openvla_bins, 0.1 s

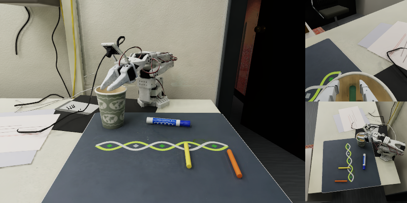R -108 -35 526, -52 59 -62, -81 -12 57, 18. Camera 266, 1 -94 -35

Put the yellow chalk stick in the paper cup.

129 121 124 128 128 128 41
